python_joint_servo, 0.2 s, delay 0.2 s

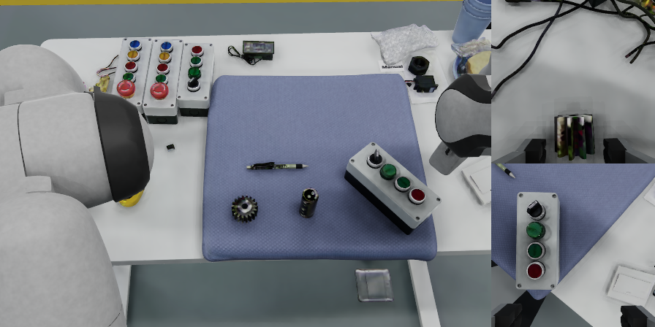R joints -10 -3 8 -143 1 140 4, 463 -264 221, 0 0 -100, 62 -78 0, 77. L joints 9 46 9 -107 -21 163 57, 621 464 22, 19 6 -98, 36 -93 1, 44. Camera 37 116 901, 52 -2 -86, -3 -100 0
right.servo_j([-0.174, -0.052, 0.147, -2.498, 0.012, 2.447, 0.073])
right.gripper.move(0.077)
left.servo_j([0.151, 0.807, 0.164, -1.865, -0.362, 2.846, 1.002])
left.gripper.move(0.044)

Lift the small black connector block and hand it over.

right.gripper.move(0.078)
left.servo_j([0.136, 0.830, 0.180, -1.839, -0.356, 2.847, 0.972])
left.gripper.move(0.046)
